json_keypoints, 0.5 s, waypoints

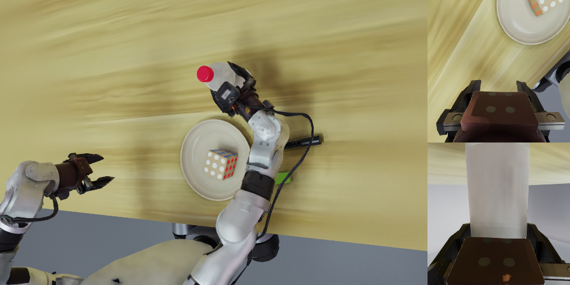R 440 -147 94, 71 68 -20, -69 73 2, 58. L 260 77 225, -1 -1 -100, -80 -59 1, 48. Camera 345 -513 785, -5 50 -87, -6 -87 -49
{"right": {"points": [355.4, -228.1, 117.6, 467.2, -175.1, 93.2, 413.7, -118.6, 94.9]}, "left": {"points": [260.9, 77.4, 345.4, 232.9, 56.6, 225.7, 287.5, 97.0, 225.2]}}

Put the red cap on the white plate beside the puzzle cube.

{"right": {"points": [355.6, -220.6, 136.1, 459.1, -157.6, 114.3, 420.9, -118.4, 115.2]}, "left": {"points": [261.0, 76.5, 345.5, 233.3, 56.3, 225.8, 287.0, 95.7, 225.2]}}
